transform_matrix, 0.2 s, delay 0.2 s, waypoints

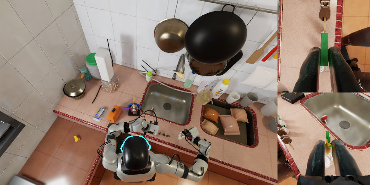R 215 -345 119, 74 45 -50, 52 -85 0, 9. L 233 -118 81, 0 -50 -87, -94 31 -17, 10. Camera -105 -2 1131, 54 -2 -84, -1 -100 2
right matrix: 0.429 0.524 0.736 0.215 0.264 -0.852 0.452 -0.345 0.864 0.000 -0.504 0.119; gripper: 0.009
left matrix: -0.350 -0.937 -0.003 0.233 -0.813 0.305 -0.497 -0.118 0.466 -0.172 -0.868 0.081; gripper: 0.010

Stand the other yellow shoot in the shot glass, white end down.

right matrix: 0.436 0.526 0.730 0.214 0.271 -0.850 0.451 -0.345 0.858 0.001 -0.513 0.102; gripper: 0.005
left matrix: -0.344 -0.939 0.002 0.234 -0.818 0.299 -0.491 -0.117 0.461 -0.171 -0.871 0.082; gripper: 0.000
